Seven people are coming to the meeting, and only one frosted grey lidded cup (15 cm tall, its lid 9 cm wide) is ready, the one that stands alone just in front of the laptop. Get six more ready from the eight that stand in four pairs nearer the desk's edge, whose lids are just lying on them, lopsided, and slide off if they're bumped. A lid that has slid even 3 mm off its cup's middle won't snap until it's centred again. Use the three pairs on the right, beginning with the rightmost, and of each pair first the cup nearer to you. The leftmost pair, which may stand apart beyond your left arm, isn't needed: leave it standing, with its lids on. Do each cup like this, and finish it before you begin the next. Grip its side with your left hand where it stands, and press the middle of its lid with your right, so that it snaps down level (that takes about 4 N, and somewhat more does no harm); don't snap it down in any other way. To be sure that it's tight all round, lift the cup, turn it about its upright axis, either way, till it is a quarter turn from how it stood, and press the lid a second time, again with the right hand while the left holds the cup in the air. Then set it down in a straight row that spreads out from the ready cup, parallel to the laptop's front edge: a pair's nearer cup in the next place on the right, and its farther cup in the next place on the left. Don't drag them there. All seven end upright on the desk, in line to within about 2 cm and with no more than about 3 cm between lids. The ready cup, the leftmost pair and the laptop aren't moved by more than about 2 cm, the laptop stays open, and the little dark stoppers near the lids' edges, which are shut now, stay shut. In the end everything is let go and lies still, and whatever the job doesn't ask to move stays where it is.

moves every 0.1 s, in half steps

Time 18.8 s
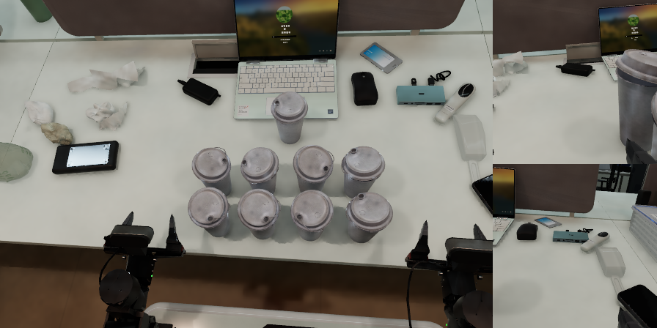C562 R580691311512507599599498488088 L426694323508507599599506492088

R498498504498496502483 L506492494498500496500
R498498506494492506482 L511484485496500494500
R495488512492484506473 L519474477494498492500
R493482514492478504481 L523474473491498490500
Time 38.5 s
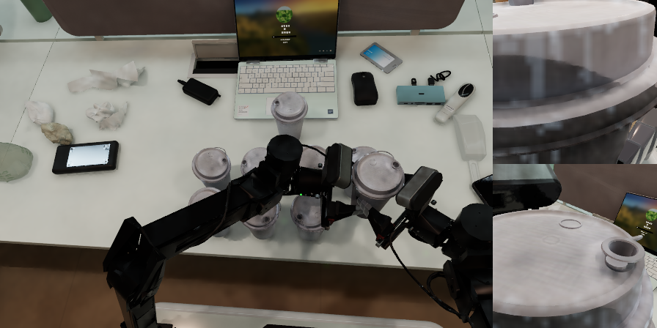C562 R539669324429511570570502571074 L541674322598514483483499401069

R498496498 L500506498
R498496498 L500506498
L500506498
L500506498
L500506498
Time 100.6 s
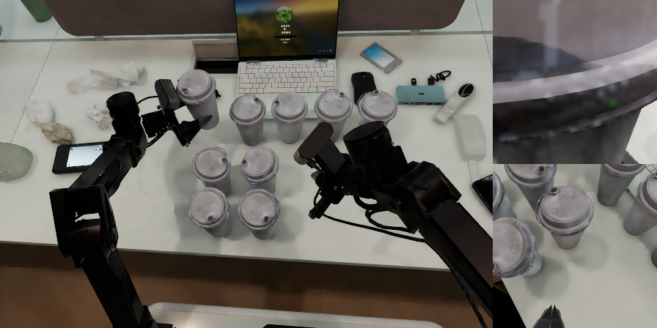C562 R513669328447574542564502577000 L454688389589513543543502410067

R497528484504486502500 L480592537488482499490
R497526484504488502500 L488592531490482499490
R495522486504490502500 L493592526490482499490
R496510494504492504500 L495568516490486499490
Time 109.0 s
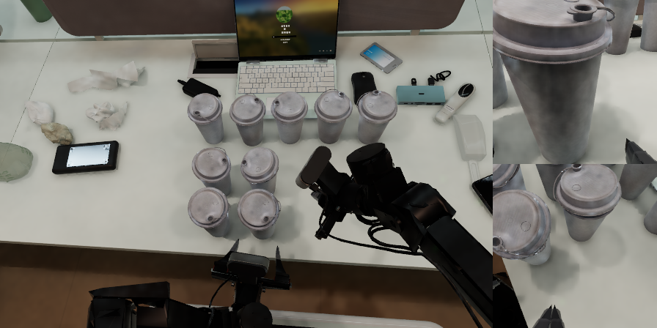C562 R513679323443573537556501583000 L483713309519515597598502481087

L492502502
L492498502
L492498502
L494498502
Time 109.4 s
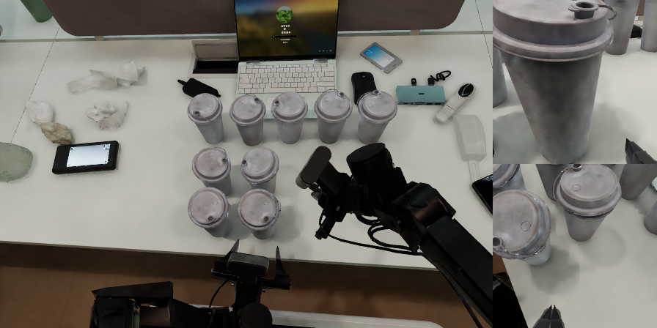C562 R513679323443573537556501583000 L483713309518515597598501481087

L492498502
L494500500
hold
hold
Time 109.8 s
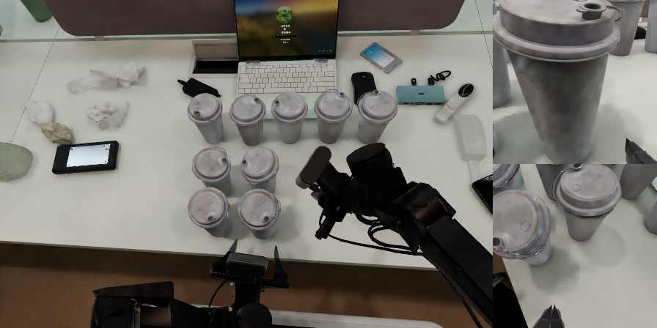C562 R513679323443573537556501583000 L482713310517514598599501483087

hold
hold
R492502500498500498500 L503504514
R484502501 L505506528
R476504501496504496500 L512508545
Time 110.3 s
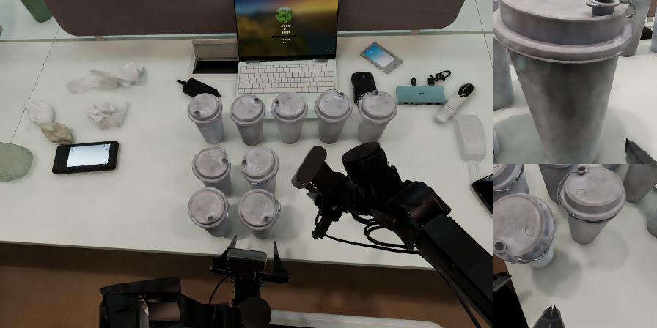C562 R511679323443573536555501584000 L481714313515514598599501485087

R472504501496506494500 L519508555
R464504504496506492500 L519508555
R460506504494508492500 L519506551
R458508504493508490500 L516502535
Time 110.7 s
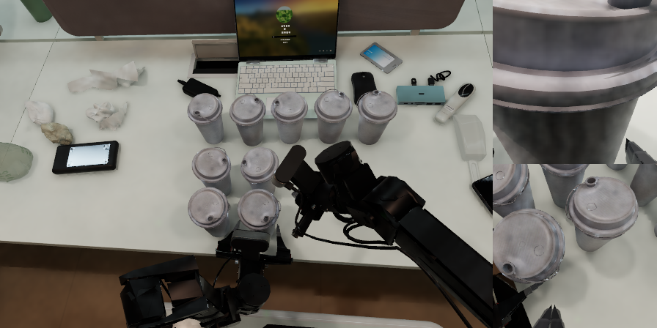C562 R503679324446576535556501583000 L483716323515514598599501485087

R456510504493508490500 L513500523
R456512502493508490500 L509500510500504500494
R456514502493510490500 L506500504500504500494
R458514504494510492500 L506500500500504500489
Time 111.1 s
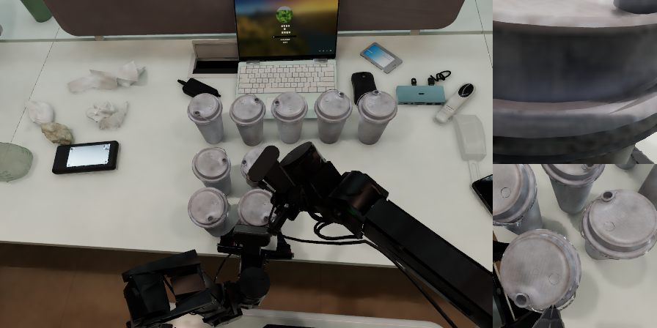C562 R493681324451580534558501581000 L484716325515514598599501484081

R460516504496510492500 L506500500500504500493
R466520504496508492500 L506500502500504500490
R468522502496506492500 L506500502500502502493
R476526503496506494500 L504500500500502500491
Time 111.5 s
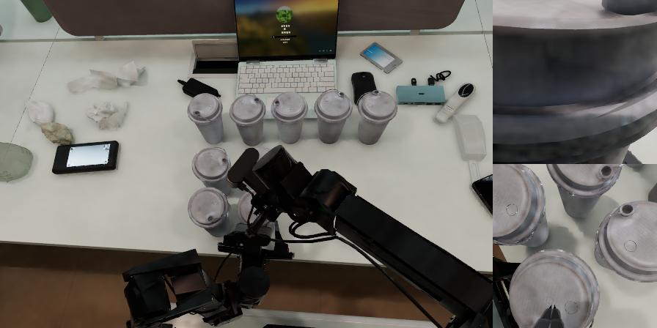C562 R485684324455583533560501580000 L485716326516514598599501483070

R482528503496506494500 L502500500500502500494
R492530504498506496500 L500502500500500500481
R498532504 L502502500500500500482
R502536504 L502502500500500500483
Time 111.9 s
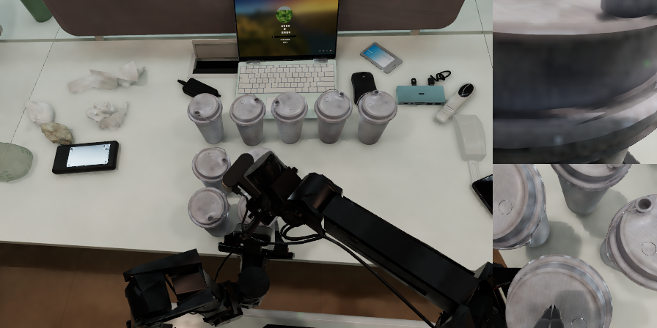C562 R484690324457585531561502579000 L485716326516514598599500483069

R502536504 L500502500
R500532504
R506538500
R508530498
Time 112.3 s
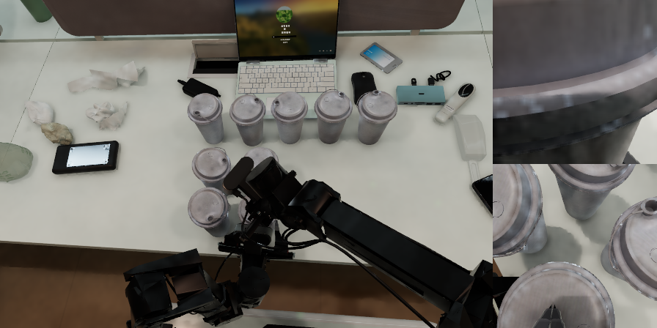C562 R482693326454582534561501579000 L485716326517514598599501483068

R512528495498502494500
R514508493496502492500
R516490491493502490500
R516482493493502490500
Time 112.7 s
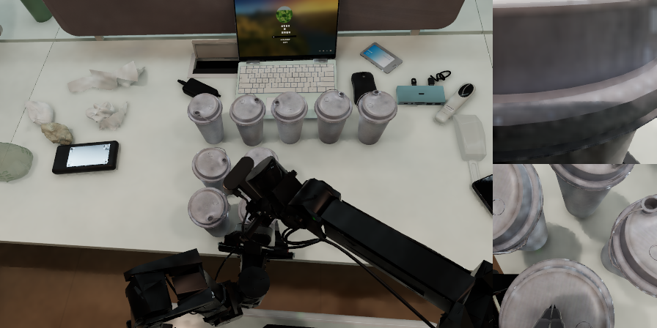C562 R483692325455583533561502579000 L485716326517514598599501483068

R508486498
R512490495
R516492493
R516486491
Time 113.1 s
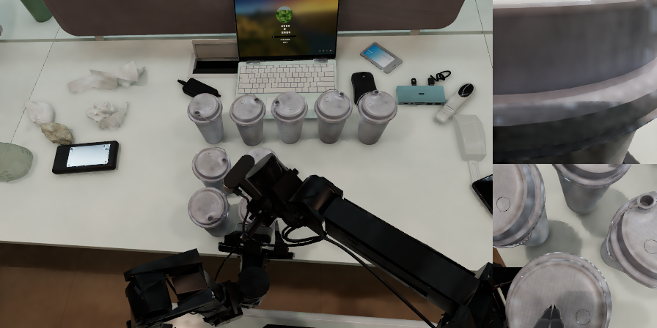C562 R484690324457584532561502579000 L485716326517514598599501483068

R514482493
R514484493
R514484493
R514484493
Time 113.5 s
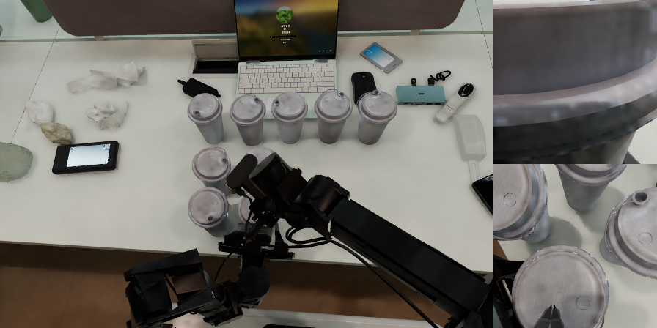C562 R486688323457584532561502579000 L485716326517514598599501483068

R512488495
R508492500
R506494502
R506496502
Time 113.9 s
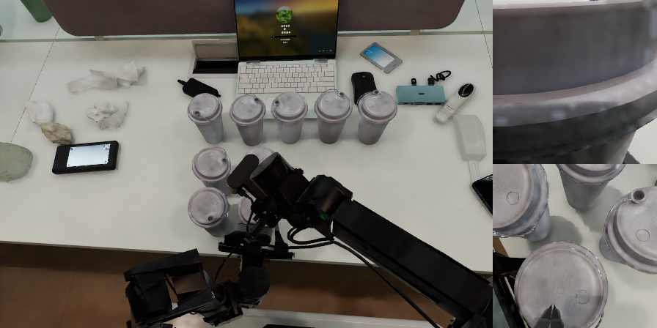C562 R486686322457584532561502579000 L485716326517514598599501483068

R506498500
R504498500
R504498500
hold
hold
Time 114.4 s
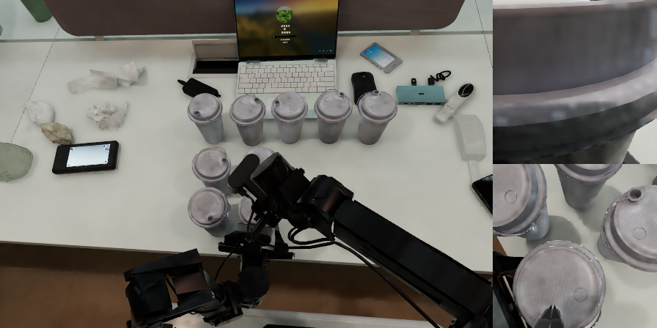C562 R487686322457584533562501578000 L485716326517514598599501483068

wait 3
R500484500 L500490500
R500468500 L500478500
R506454506 L512466497500508500490
R512458507500502500500 L522456493502514496490
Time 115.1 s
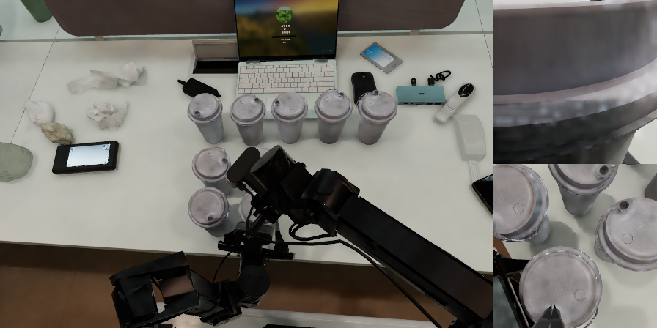C562 R487679323457583534563501578000 L486713325520516597598502480068

R521462513500502502500 L536450492502524496490
R525460519502502502500 L546448494502532498490
R531456522502502504500 L554444499502538498490
R535452522504502504500 L556442505502542498490
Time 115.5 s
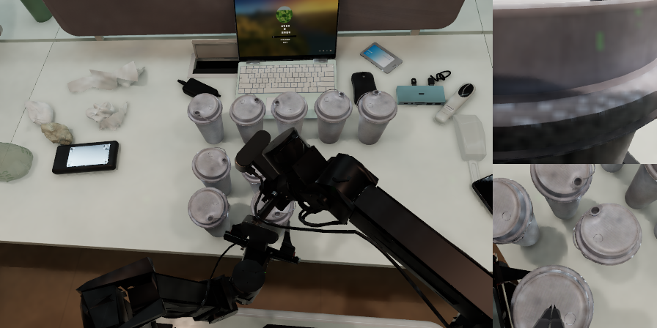C562 R492671327456582537565501576000 L494706324540517590591502459068

R539454526504502504500 L559440511502544496490
R542452528504502506500 L561438515502544496490
R546454530504502506500 L561434519502546498490
R548456532504502506500 L561432521502546498490
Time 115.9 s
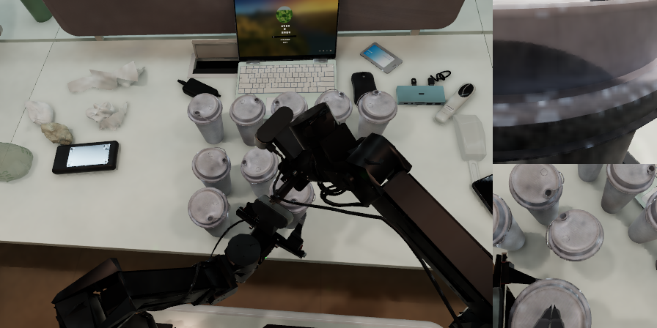C562 R501662333455579541568501573000 L505698327563520575576500435068

R548458532506502506500 L559434525502546498490
R548460532506502506500 L558436529504546496490
R548462534506500506500 L556438533504546496490
R546464534506500506500 L556440533504546498490
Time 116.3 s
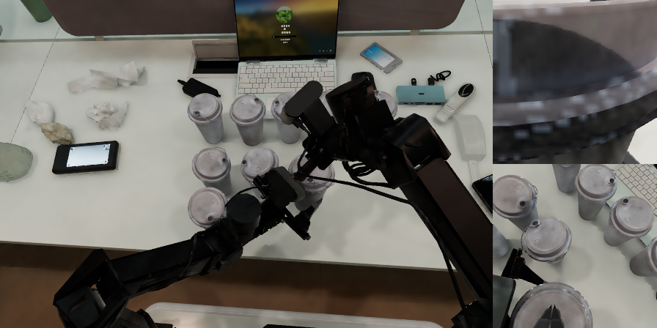C562 R511653340453575546571501571000 L515690334582522553555497417068

R544472534504502506500 L554442535506548496490
R544478534502502506500 L550444537506548496490
R544482534504502506500 L546450538506548496490
R540486532504500506500 L542452534508546496490
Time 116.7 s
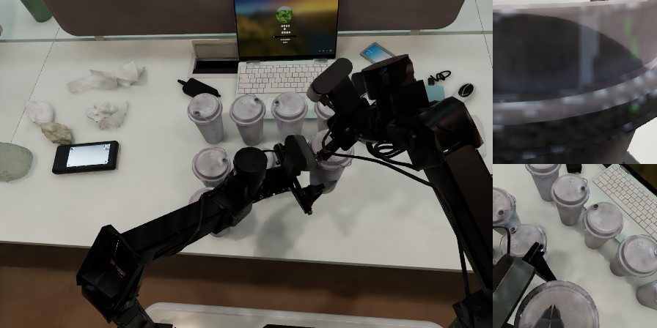C562 R521648346453572550574501568000 L524684342594521527529495404068

R521492521 L527464519508530496490
R517496517502498502500 L523468517508528494490
R517500517502498502500 L523466523508530494490
R519500519 L519466525508528494490
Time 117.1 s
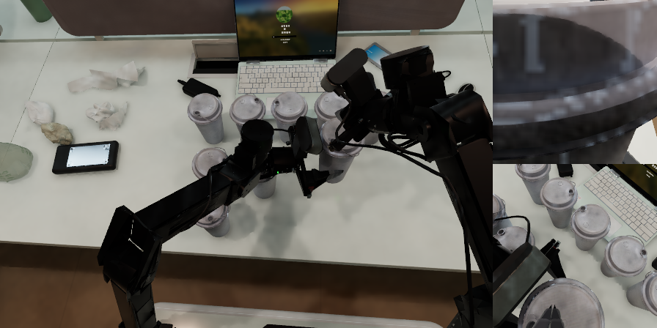C562 R525647349452571552574501567000 L529681346598520509510494401068

R515500517502500504500 L515472519508526494490
R511502513 L515474515508524492490
R509504514 L513476511508522492490
R507502514504498504500 L509474512510518493490
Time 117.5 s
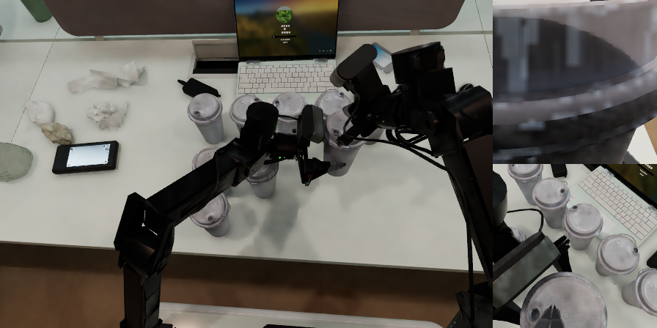C562 R528648351452570553575502566000 L531681349598518495496493400068

R503502510 L506474508510512493490
R505502510 L506476508510514493490
R505500510506498502500 L509478510508516494490
R507502510 L507478512508518494490
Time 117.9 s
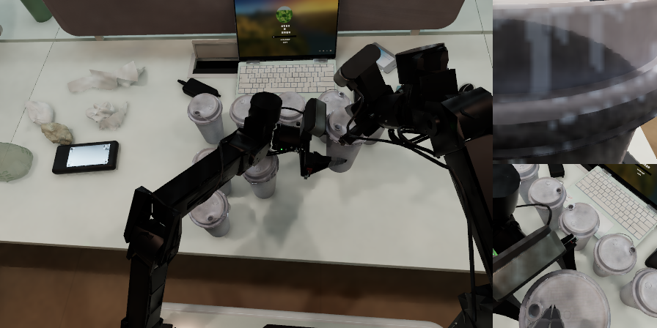C562 R530649352452570553576502565000 L533680351598517486487493401068

R502500508 L504478506508512494490
R500498506 L500478502508506494490
R498496504 L500476500508502494490
R498496502 L502476502510500493490
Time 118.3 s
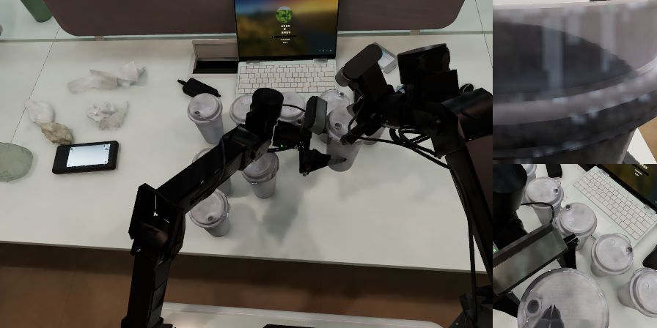C562 R531649353452569554576501565000 L533681352597516483484493402068

R496496502 L502476502510500493490
R496496502 L502476502510500495490
R498498502 L500480502506500496490
L500486500
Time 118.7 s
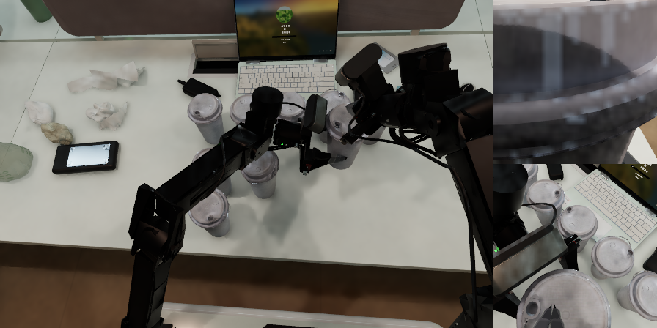C562 R530649353451569554575501566000 L533679352597515483484496401068

L500490500
L500492498
L500496498
hold
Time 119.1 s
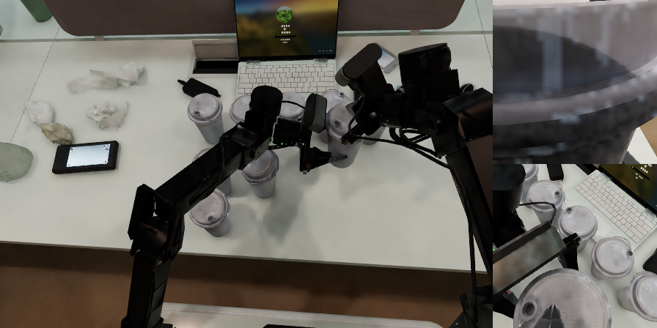C562 R530649353451568554575501566000 L533678352598514483484497401068

hold
hold
R504518504
R509538510
R507542510
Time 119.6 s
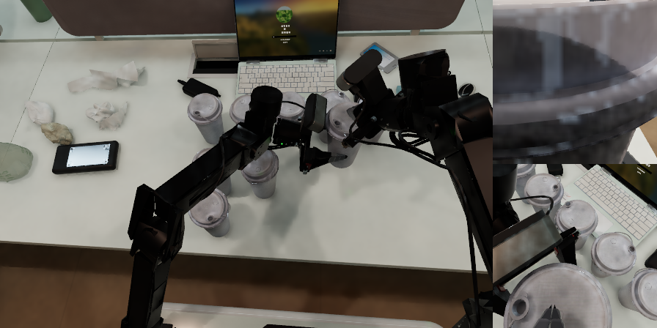C562 R531654354451569553575502566000 L533678352598514483484497401068

R500534506
R498526502
R500530500
R500528498 L500496500
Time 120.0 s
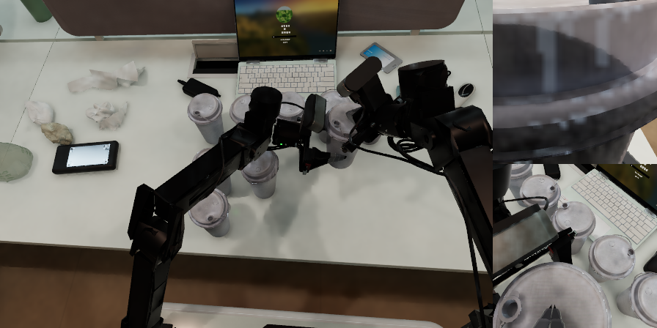C562 R531657355450566557575500566000 L533679352598515484485495401068

R500526496492500498500 L500494500
R502524494490500499500 L502492498
R502524494490500497500 L502492498
R502508494490500497500 L502492498
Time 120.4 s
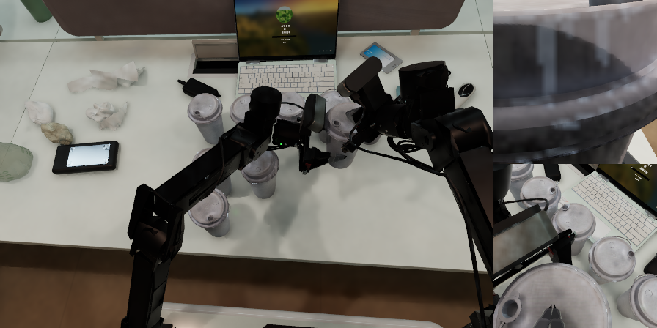C562 R531657355450565556575500567000 L533679352598515484485495401068

R502492494490502497500 L502494498
R502472494492502496519 L500496498
R502456498496502498519
R510458491504500504533 L498510502
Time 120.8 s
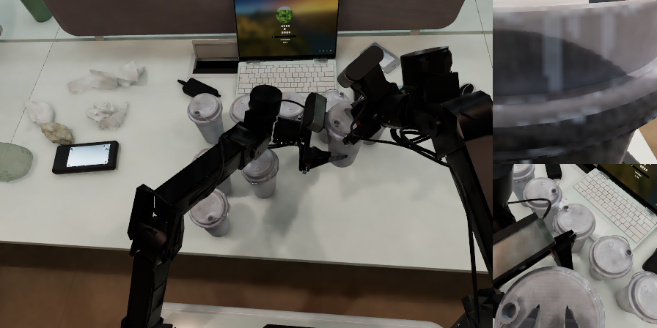C562 R531651354450568554575501566021 L533677352598513482482498402068

R515468481511498509521 L498512504
R523484475519498517530 L498510504
R523488477529496524521 L498510504
R523502479536496528531 L500508502
